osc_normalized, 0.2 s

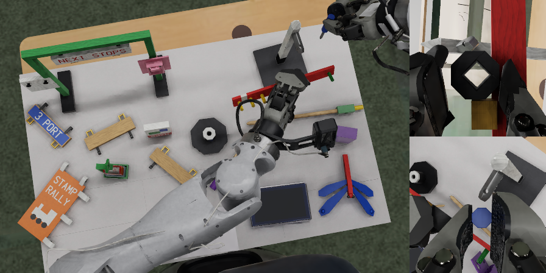R 539 -257 319, 36 57 -74, 61 -74 -28, 12. L 463 -195 224, 75 -62 -22, -35 -10 -93, 33. Camera 225 27 1186, 17 -3 -99, -17 -98 0

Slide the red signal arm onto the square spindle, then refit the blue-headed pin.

[0.000, 0.000, 0.000, 0.000, 0.000, 0.000, 1.00, 0.049, -0.067, -0.028, 0.031, -0.133, -0.024, 0.81]
